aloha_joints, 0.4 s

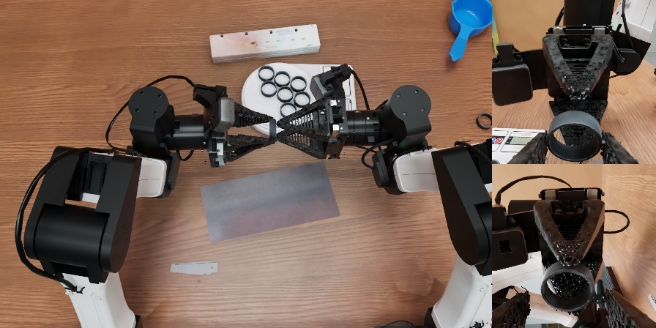R joints 13 113 43 75 -79 95, 333 -6 175, 0 100 0, -2 0 -100, 41. L joints -10 115 44 69 80 1, 335 18 170, -1 -100 0, -100 1 1, 31. Camera 21 46 901, 33 1 -94, -2 -100 -1
[-0.182, 2.005, 0.768, 1.199, 1.389, 0.025, 0.34, 0.219, 1.976, 0.745, 1.314, -1.373, 1.663, 0.46]

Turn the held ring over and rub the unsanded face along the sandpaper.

[-0.182, 2.005, 0.769, 1.199, 1.390, 0.025, 0.00, 0.219, 1.976, 0.745, 1.312, -1.373, 1.663, 0.00]
